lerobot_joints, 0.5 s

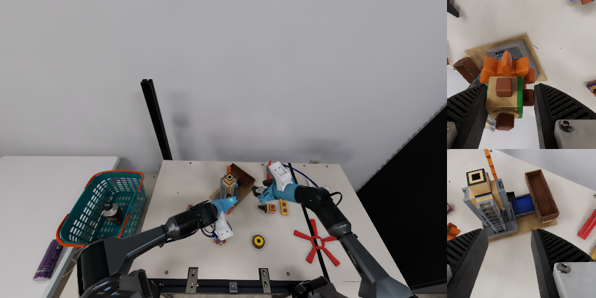R joints 15 67 -61 22 44 -25, 318 -128 235, 59 44 -68, 54 -84 -8, 47. L joints -57 83 -64 24 50 89, 268 26 155, 51 -21 -83, -30 87 -40, 43. Camera -87 36 853, 70 -2 -71, 1 -100 3
{"right_j1.pos": 14.5, "right_j2.pos": 67.4, "right_j3.pos": -60.7, "right_j4.pos": 22.2, "right_j5.pos": 44.4, "right_j6.pos": -24.9, "right_grip.pos": 49, "left_j1.pos": -57.1, "left_j2.pos": 83.5, "left_j3.pos": -64.4, "left_j4.pos": 24.0, "left_j5.pos": 49.9, "left_j6.pos": 88.7, "left_grip.pos": 45}

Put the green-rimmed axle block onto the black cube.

{"right_j1.pos": 14.5, "right_j2.pos": 67.4, "right_j3.pos": -60.7, "right_j4.pos": 22.3, "right_j5.pos": 44.4, "right_j6.pos": -24.9, "right_grip.pos": 50, "left_j1.pos": -52.4, "left_j2.pos": 77.6, "left_j3.pos": -68.6, "left_j4.pos": 14.1, "left_j5.pos": 47.3, "left_j6.pos": 77.5, "left_grip.pos": 0}
